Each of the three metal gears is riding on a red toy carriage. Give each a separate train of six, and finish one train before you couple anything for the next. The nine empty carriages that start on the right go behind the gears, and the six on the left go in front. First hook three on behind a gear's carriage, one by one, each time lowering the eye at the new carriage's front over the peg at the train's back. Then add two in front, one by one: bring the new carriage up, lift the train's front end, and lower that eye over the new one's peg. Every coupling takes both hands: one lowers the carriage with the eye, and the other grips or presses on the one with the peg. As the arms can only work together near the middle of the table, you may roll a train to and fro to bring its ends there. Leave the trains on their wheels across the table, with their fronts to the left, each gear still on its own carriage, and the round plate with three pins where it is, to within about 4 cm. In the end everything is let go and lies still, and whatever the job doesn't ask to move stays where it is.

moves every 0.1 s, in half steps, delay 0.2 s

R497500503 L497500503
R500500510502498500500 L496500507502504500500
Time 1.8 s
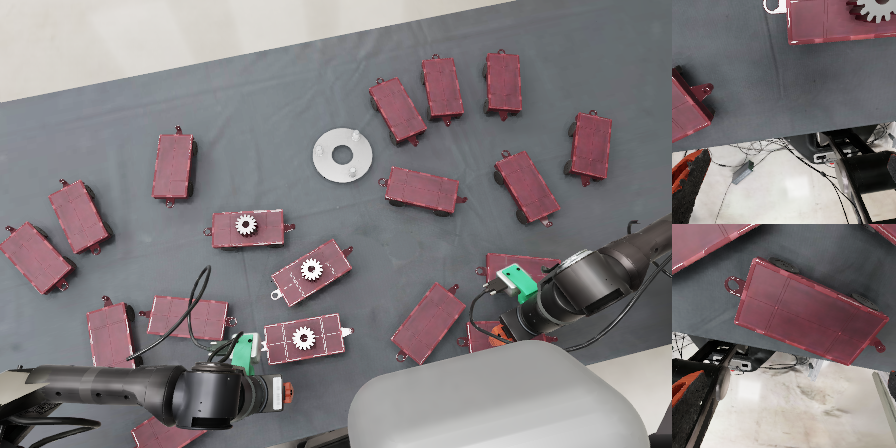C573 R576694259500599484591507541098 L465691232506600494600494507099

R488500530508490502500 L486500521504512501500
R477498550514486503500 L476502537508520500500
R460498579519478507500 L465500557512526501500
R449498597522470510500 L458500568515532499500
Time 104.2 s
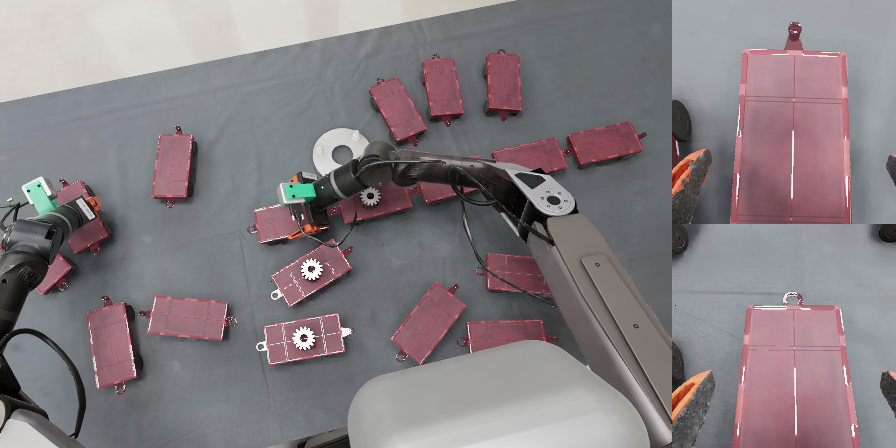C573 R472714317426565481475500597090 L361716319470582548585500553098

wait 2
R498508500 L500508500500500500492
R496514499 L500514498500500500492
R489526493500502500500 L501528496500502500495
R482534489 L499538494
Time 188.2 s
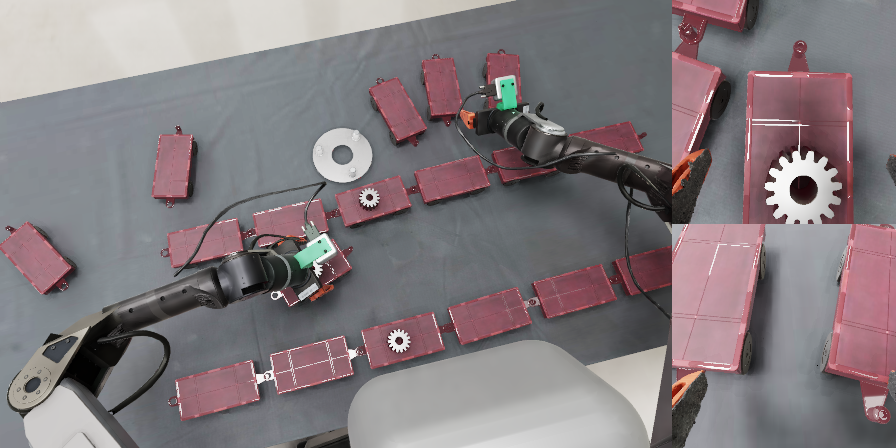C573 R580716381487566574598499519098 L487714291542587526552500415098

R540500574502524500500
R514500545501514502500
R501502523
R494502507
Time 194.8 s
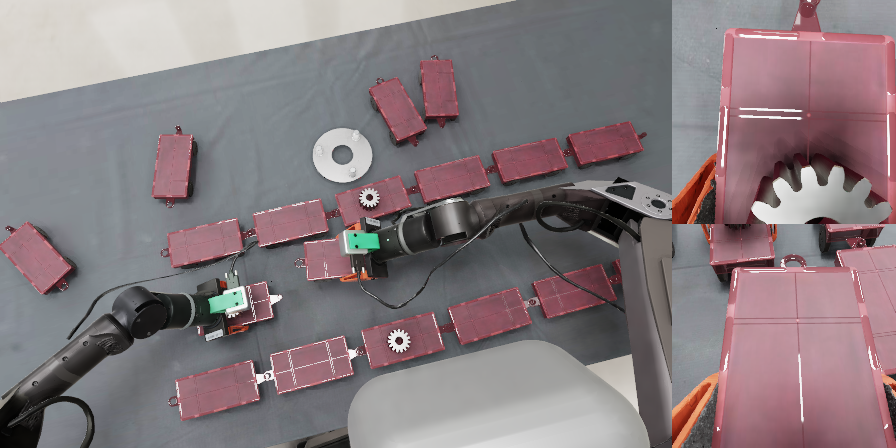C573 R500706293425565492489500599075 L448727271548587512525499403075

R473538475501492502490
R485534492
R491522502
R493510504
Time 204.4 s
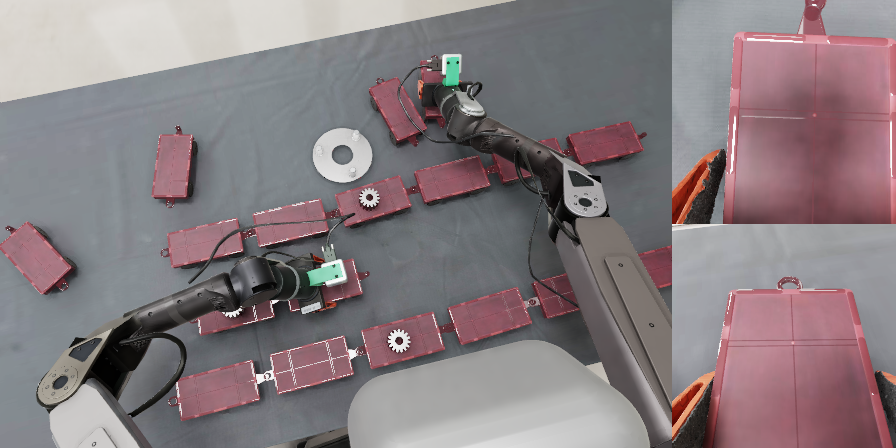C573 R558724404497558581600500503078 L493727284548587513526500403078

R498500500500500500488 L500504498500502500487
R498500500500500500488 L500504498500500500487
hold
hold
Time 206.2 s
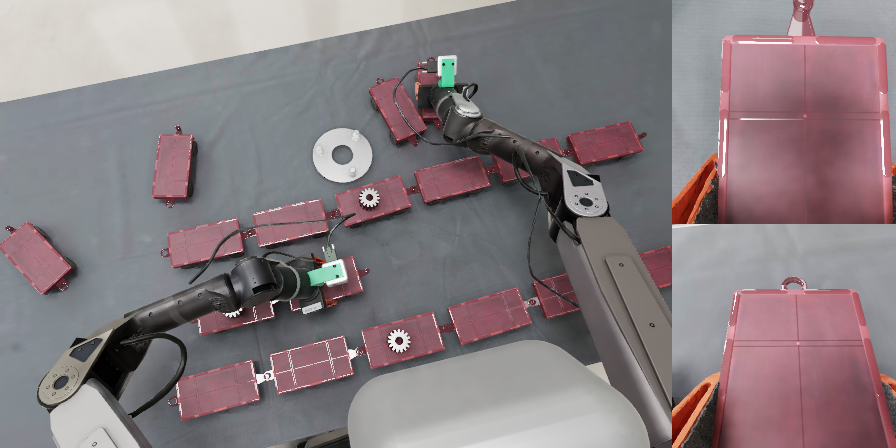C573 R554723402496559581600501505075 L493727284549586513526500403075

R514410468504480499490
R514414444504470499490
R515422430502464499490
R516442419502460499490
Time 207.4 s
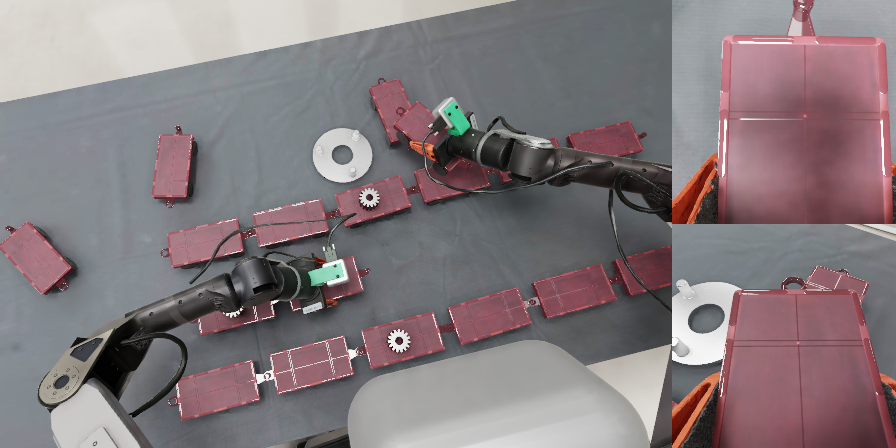C573 R542701356439558554567500575075 L493727284549586513526500403075

R492498405500458502490
R489498404498456501490
R489498403498456501490
R487498404500458502490
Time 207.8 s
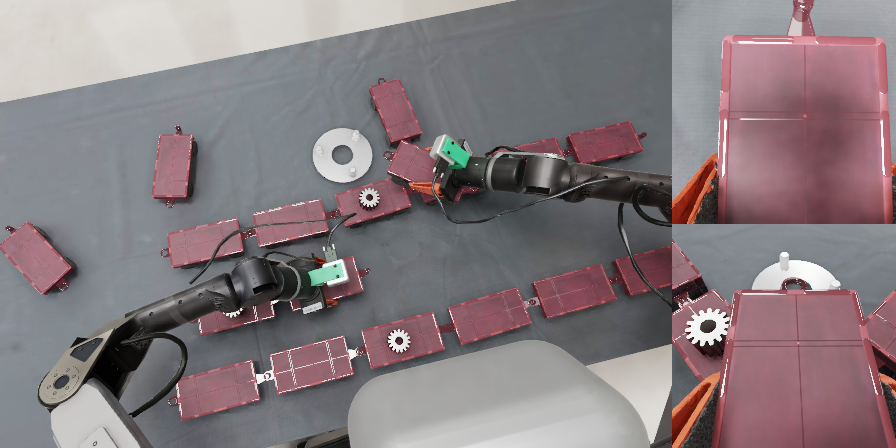C573 R538701335425558531538499593075 L493727284549586513526500403075

R485500404498458501490
R483512403498458501490
R481522401498456501490
R482538405496460499490
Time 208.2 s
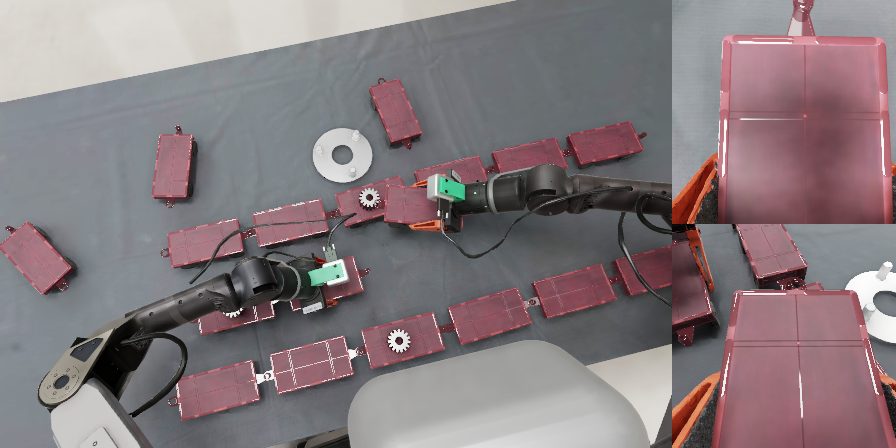C573 R534701316418558505506499600075 L493727284549586513526500403075

R479544408496462499490
R482548432498476501490
R487552453498490501490
R494550476
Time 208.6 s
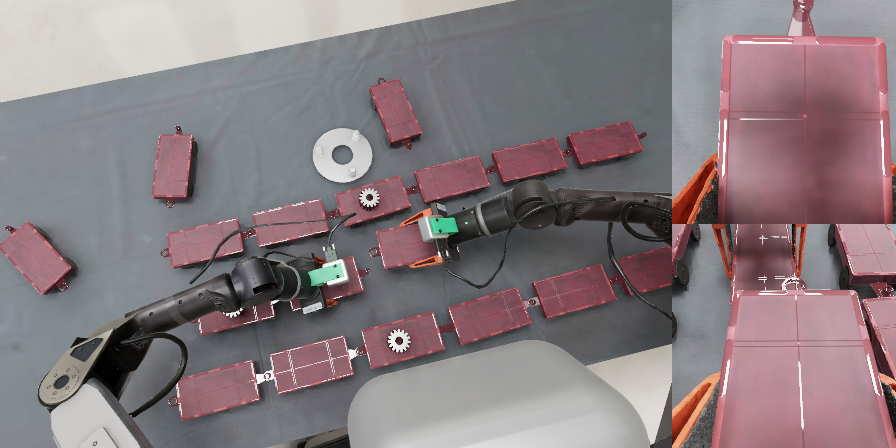C573 R532707300420558485480499598075 L493727284549586513526500403075

R499546489
R499532496
R499522498
R498510500
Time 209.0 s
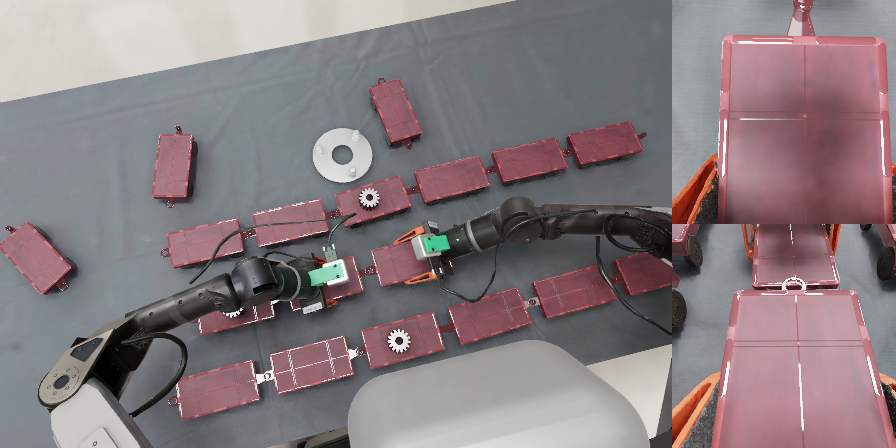C573 R531718293421558480476500597075 L493727284549586513526500403075

hold
hold
R499498504
R499498504
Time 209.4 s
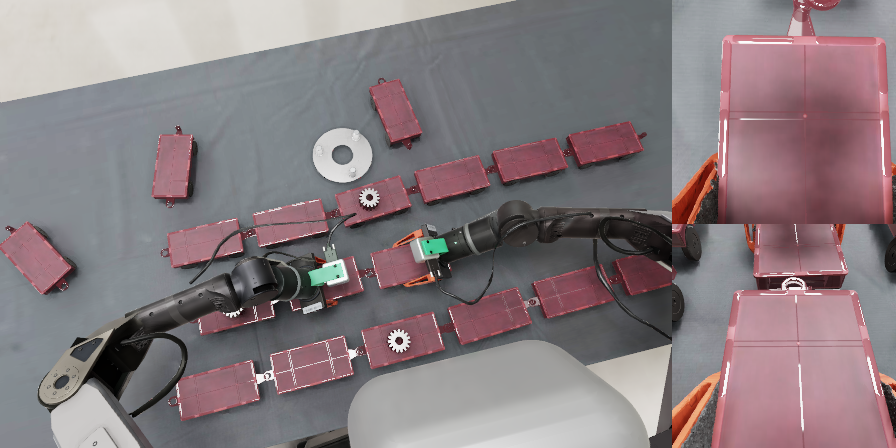C573 R530720293421558480476500597075 L493727284549586513526500403075

R501498504
hold
hold
hold
hold
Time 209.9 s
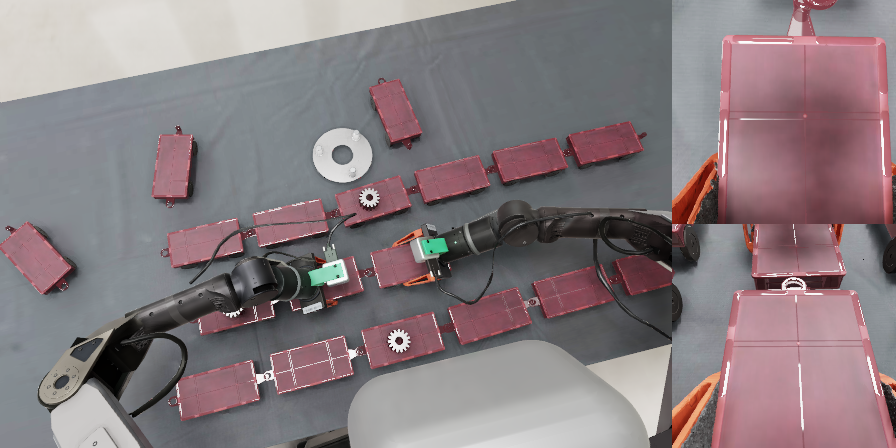C573 R530720293421557480476500597075 L493727284549586513526500403075

R501500504
R500500508
R500502510
R499502506
R498504501
R496506499
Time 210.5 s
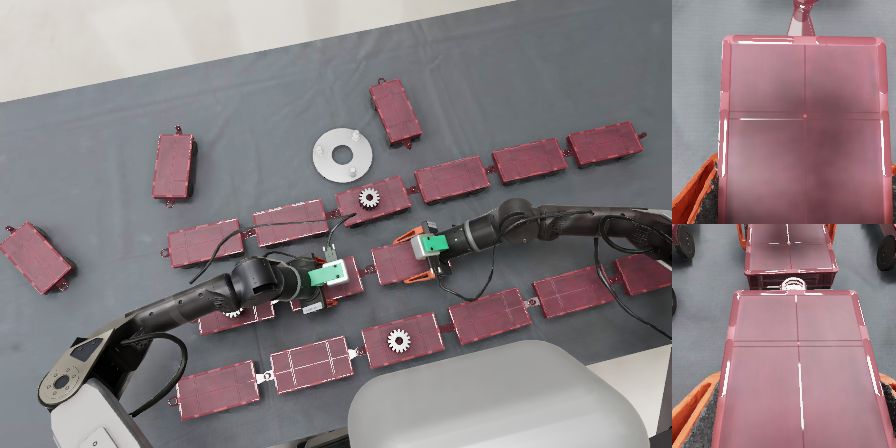C573 R531720294420557481476500597075 L493727284549586513526500403075

R499508498
R497512495
R497514495
R498512493
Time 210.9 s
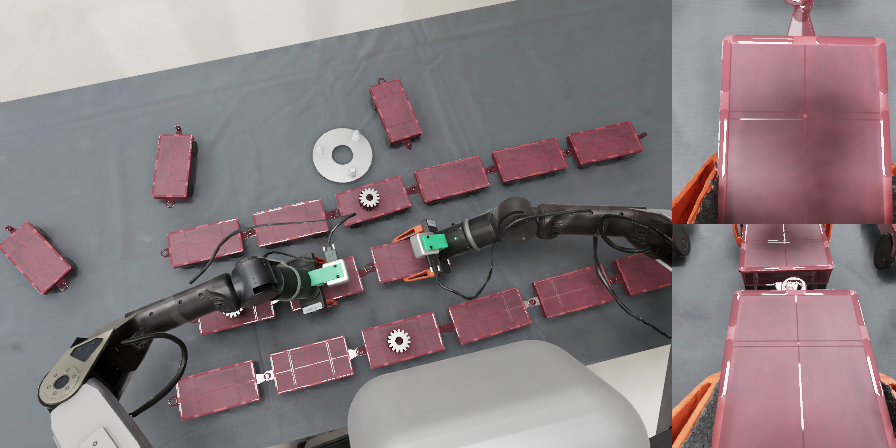C573 R530720295420558481476499597075 L493727284549586513526500403075

R499508494
R501508494
R501508494
R502508492
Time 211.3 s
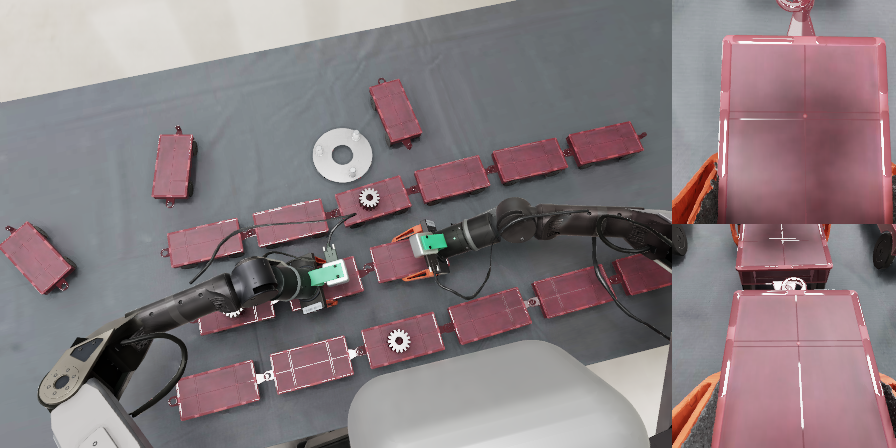C573 R530721296420557481476499597075 L493727284549586513526500403075

R501508494
R499506494
R499504496
R501504496
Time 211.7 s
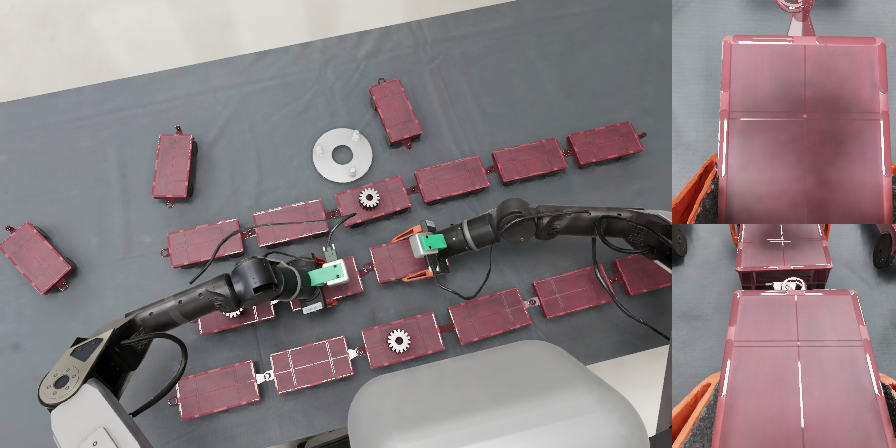C573 R530721295420557481477499597075 L493727284549586513526500403075

R503504497
R503504497
R501504496
R501504496
R503504497
R503502497
R502502499
R500502498
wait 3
R502494499
R502486499
R504486499
R499480506
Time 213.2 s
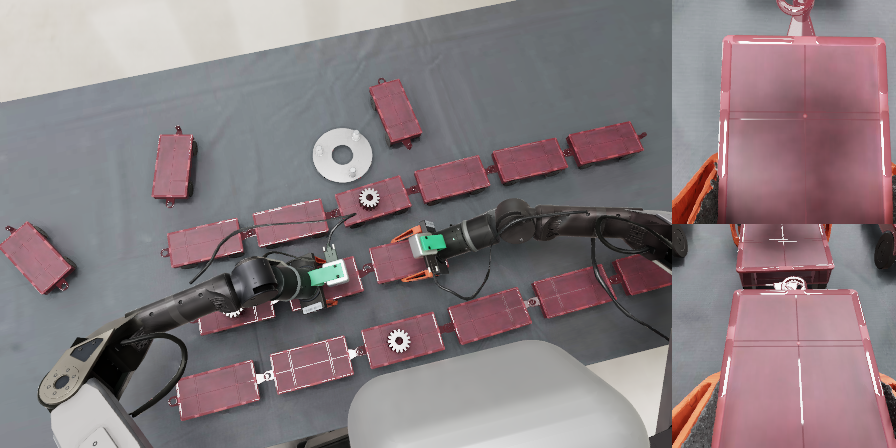C573 R530721295420557481477500597075 L493727284549586513526500403075

R497476505
R495474505
R495476505
R493480504 L496500501
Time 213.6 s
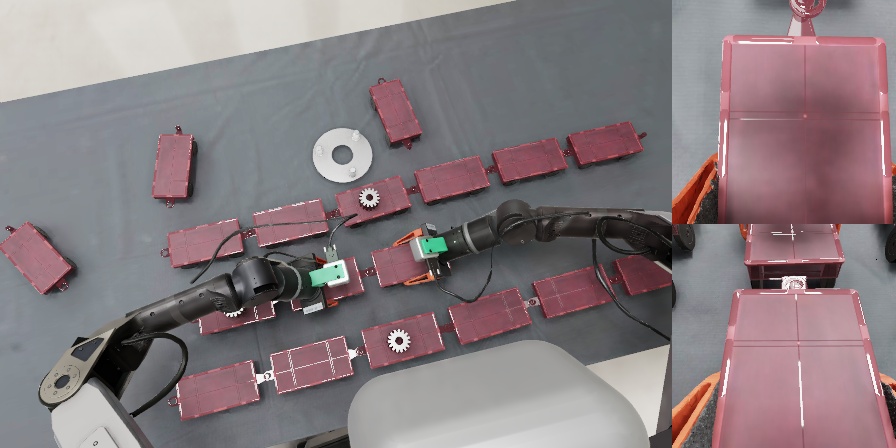C573 R531722294421559480475500597075 L494727284549586513525500403075

R493482504 L496500501
R492484506 L496500501
R492482506 L496500501
R492482506 L496500501
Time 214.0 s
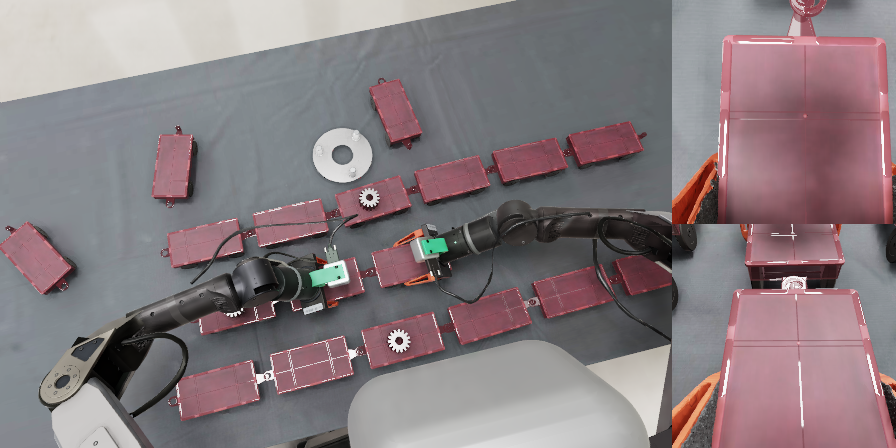C573 R531722293422559480475500597075 L494727284549586513525500403075

R494482507 L496500501
R492482506 L496500501
R492484506 L496500501
R496490507 L496500501
R498494510 L496500501
R499496506
R499498506
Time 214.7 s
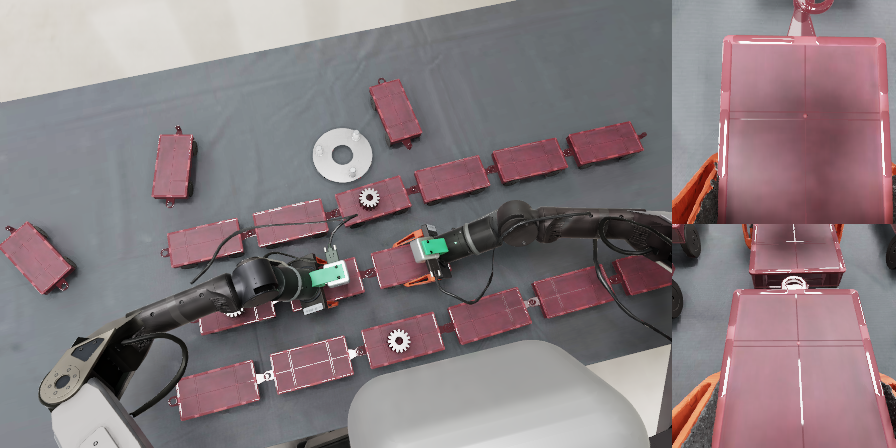C573 R531720293421558479475500597075 L494727283549586513525500403075

R501500504
hold
hold
hold
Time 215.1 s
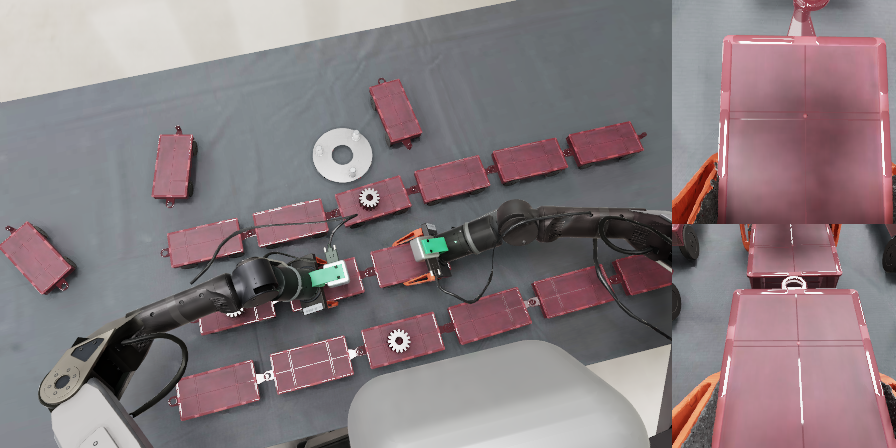C573 R530720293421557480475500597075 L494727283549586513525500403075

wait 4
R500500502
hold
hold
R498502500
R498504500
R498506500
R499510498
R499512498
R497514495
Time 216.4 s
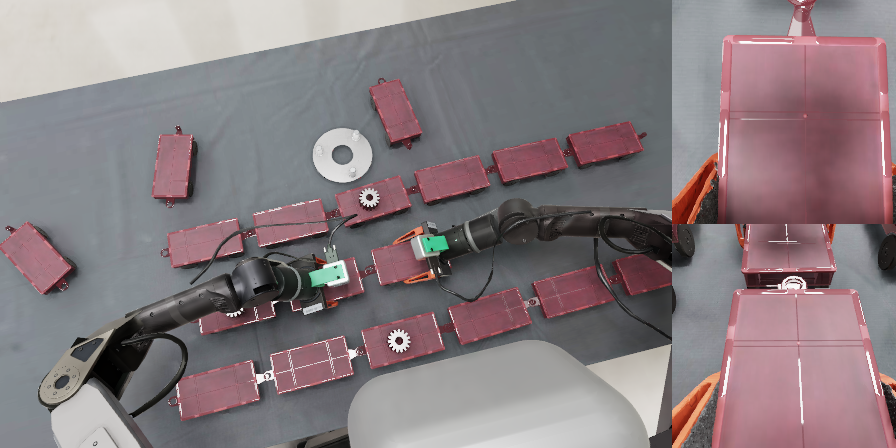C573 R531720294421558481476499597075 L494727283549586513525500403075

R496510493
R496508493
R498508493
R498508493
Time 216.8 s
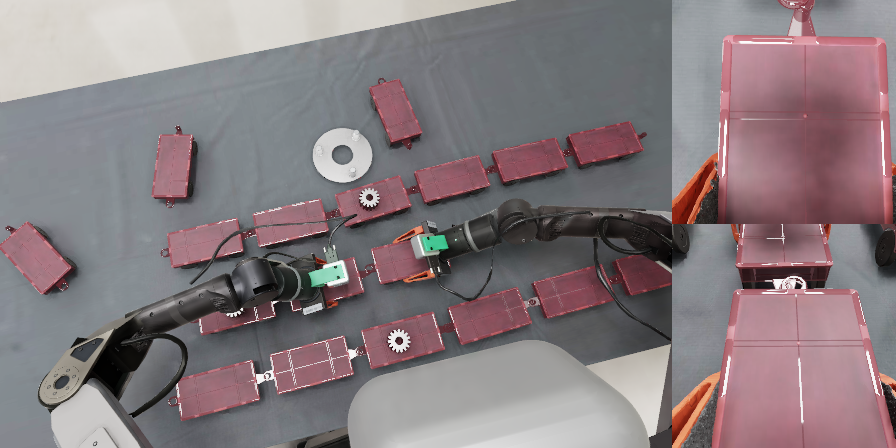C573 R531721295420557481476499597075 L494727283549586513525500403075

R500508492
R500508492
R499506494
R499504496
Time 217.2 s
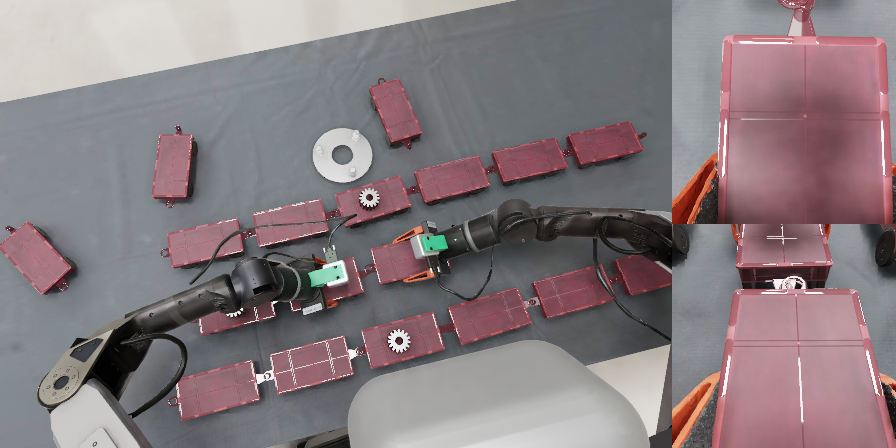C573 R530721295420557481477499597075 L493727283549586513525500403075

R499504496
R501504494
R501504496
R501504496 L503500503
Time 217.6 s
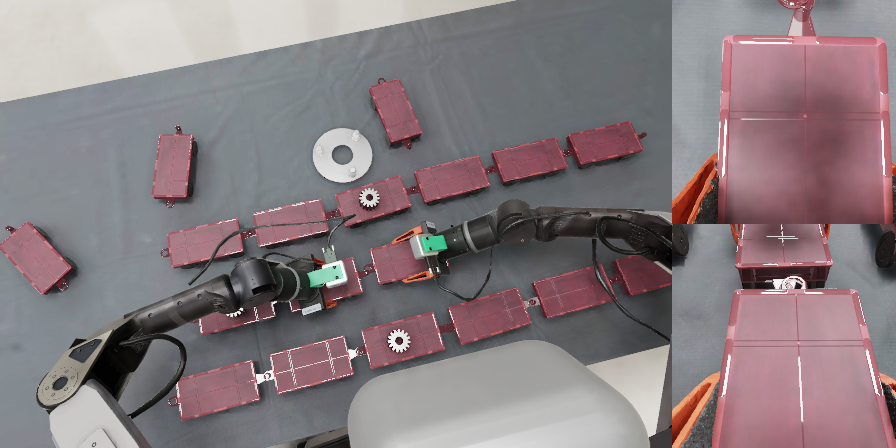C573 R530722295420557481477499597075 L493727283549586513526500403075

R501504496
R501502496 L503500503
R501502496 L503500503
R501502496 L503500503
R501502496
R501502496 L503500503
hold
L503500503
hold
R500492510
R500492510
R500492510
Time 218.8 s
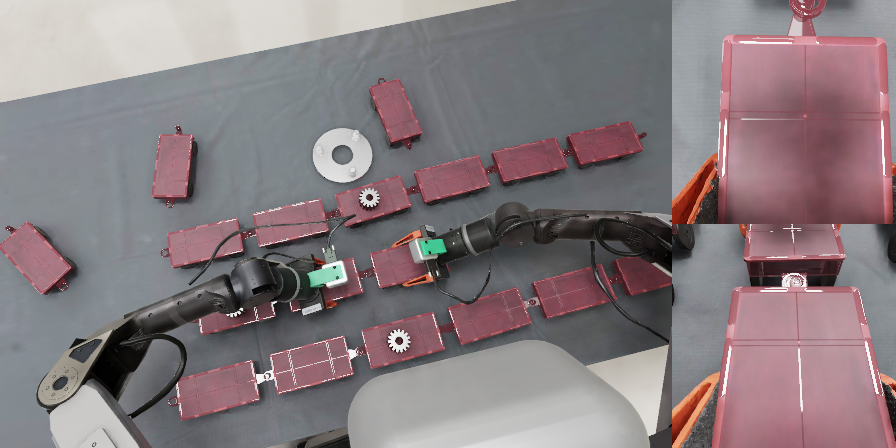C573 R530723293421557480475500597075 L493727283549586513525500403075

R499502506
R497508503
R496512501
R498512501
R500512502
R502512500
R503510503500502500525 L501498502500502500524
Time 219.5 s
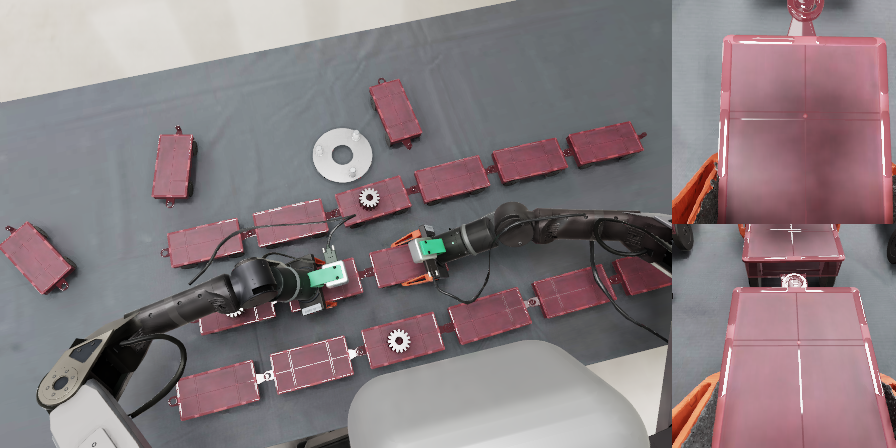C573 R530723293420557480475500597075 L493727283549586513525500403075

R503510503500502500525 L501498502500502500524
R502494500500502500517 L509480506503500497517
R498480500 L514464510505502495500
R497460505 L524452512503502495500
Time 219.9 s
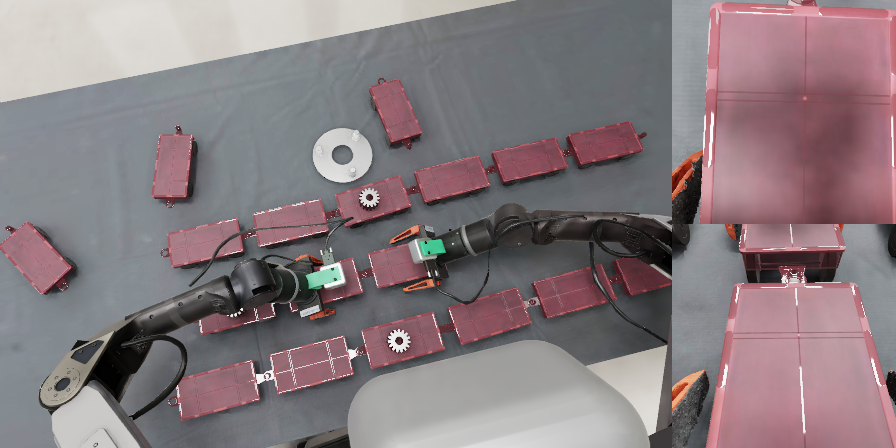C573 R530725294420557480476500597097 L492729282547588511526498404096

R501444515 L533444516503502495500
R501436537502506500500 L566442525504504493500
R501434556502510500500 L596448528505504489500
R501444581504516499500 L628462532506506485500
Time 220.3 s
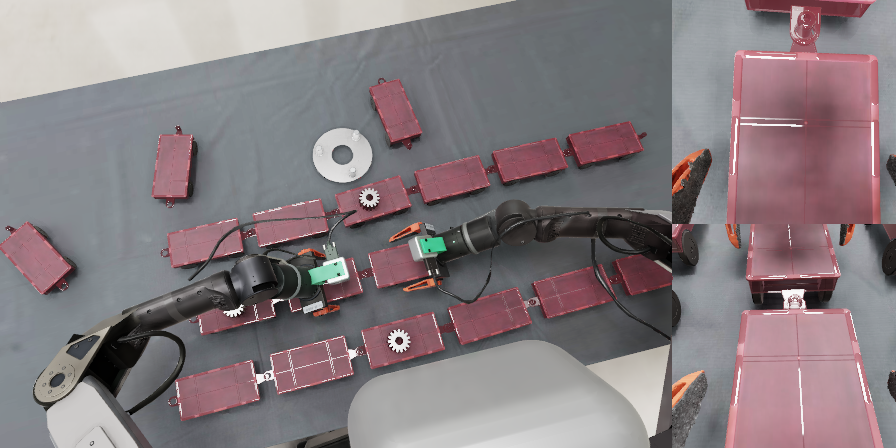C573 R529718294420557480477501597098 L495722284548587513527499404098

R498454598505522497500 L639474538506506483500
R498470609505528497500 L645480538506506483500
R495482610505530497500 L642482535506506483500
R490488607502532499500 L617486525505506487500
